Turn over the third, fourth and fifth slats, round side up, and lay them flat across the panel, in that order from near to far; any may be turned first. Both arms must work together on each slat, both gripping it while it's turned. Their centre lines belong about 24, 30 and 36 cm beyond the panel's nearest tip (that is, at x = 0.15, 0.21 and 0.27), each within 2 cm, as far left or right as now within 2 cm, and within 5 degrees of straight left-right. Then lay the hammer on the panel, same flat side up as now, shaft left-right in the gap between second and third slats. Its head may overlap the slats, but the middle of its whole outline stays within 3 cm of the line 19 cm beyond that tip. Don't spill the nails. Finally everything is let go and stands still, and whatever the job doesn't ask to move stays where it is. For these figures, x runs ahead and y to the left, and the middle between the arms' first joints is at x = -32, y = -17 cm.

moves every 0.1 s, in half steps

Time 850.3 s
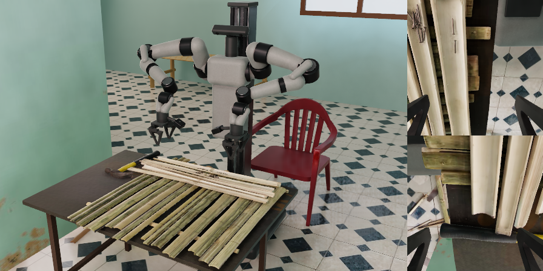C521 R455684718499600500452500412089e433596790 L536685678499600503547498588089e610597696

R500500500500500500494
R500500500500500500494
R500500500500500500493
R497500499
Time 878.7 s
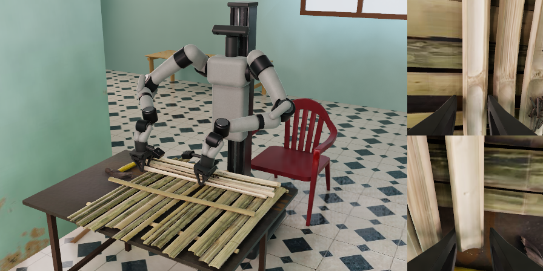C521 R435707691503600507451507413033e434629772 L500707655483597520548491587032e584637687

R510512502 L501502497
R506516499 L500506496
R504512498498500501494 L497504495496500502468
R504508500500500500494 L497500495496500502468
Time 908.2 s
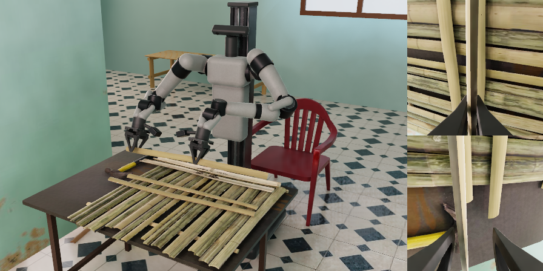C521 R429679674482593467456463418036e442649779 L494679641475594475545534583007e586633686

R504504503506498495488 L499496498
R494504505504502498488
R505510504503500496488e483470502 L499500498
R503510505503500496488e481464503
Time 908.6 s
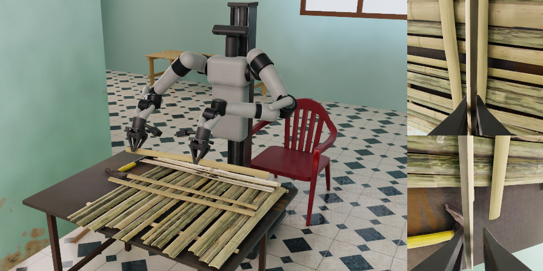C521 R429679674482593469457464417017e439645779 L494679640476593474544535583007e586633686

R499514507492500502490 L498510505489500506494
R501522506481500508492 L500518509479502511494
R502532512480502508494 L502532517479502511494
R503540514484502508495 L507542521486502507494
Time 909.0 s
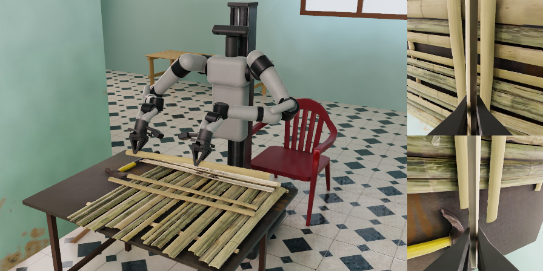C521 R430681675479589459459454421007e439645783 L494681640472588463542546578007e589636688

R499532512482500509495e504508534 L501536520484502508494
R499530512482500509495e503504532 L499528516483502511494
R498522510491500505504 L500522513490502507494
R502528512495500503500 L505528513493500504494
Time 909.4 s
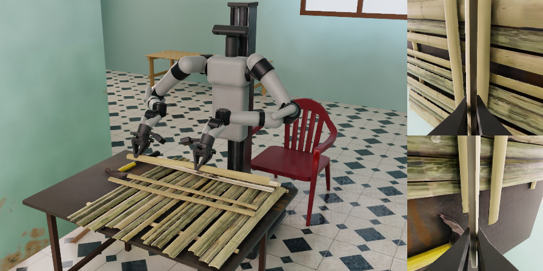C521 R430687676473582449462443428007e441648790 L495686642467582454538557573007e592642693

R503530510489500506500 L501526511488500507494
R502532512486500507500 L503534514486502507494
R502534512486500507500 L507540517488502507494
R501528511487498509500 L506534515486500507494
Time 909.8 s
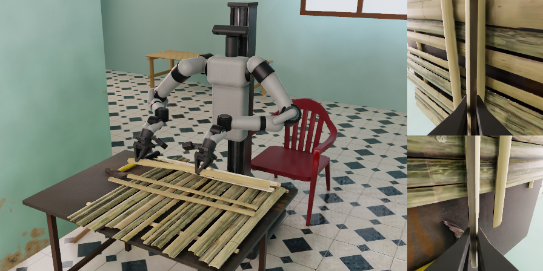C521 R430692678470576443463436433007e443651794 L495691643464576447536564568007e593646696

R499518507492500506500e499496512 L504522512491500505494
R499520507492500506500e499496512 L503522510489500506494
R498520505487500509500 L503524510484502508494e509514518
R504534512484498508500 L504534516483502511494e510522524
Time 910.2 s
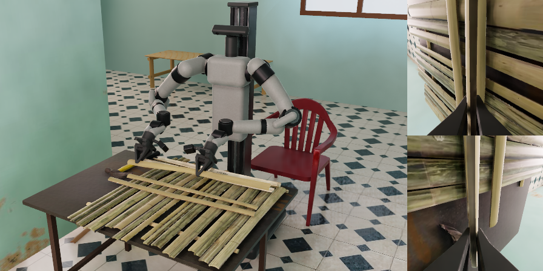C521 R431695678466567435468426440007e445652796 L496694644459567438531574559007e595650700

R503540514484498508500 L506542520486502507494
R502536512484500508500 L505540518486500507494
R499530512485500510500 L503534514486500507494
R498524510490500507500e508506507 L503528510489500506494
